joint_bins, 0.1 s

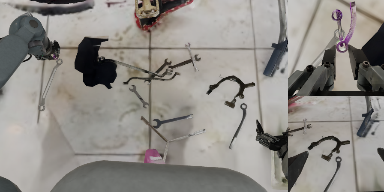R joints -117 61 48 113 30 -7 -11, 309 -378 234, 82 9 -57, 12 -99 1, 101. L joints 19 -48 36 -55 -121 38 -43, 529 388 79, 14 2 -99, 48 -88 5, 18. Camera 103 15 1196, 25 2 -97, 7 -100 0

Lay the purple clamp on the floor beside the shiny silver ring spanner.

128 128 128 128 128 128 128 255 126 122 133 145 135 129 140 0
